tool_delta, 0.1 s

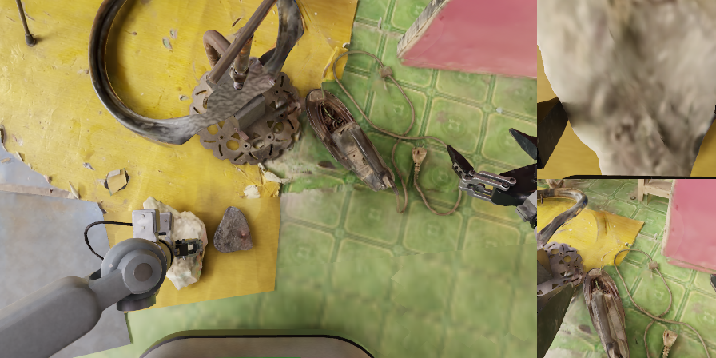R 339 534 118, -21 60 77, 97 0 26, 101. L -188 875 -67, 0 100 5, 100 0 8, 98. Camera 909, 3 99 10, 100 -3 0

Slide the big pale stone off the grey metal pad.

L495491502501500501461
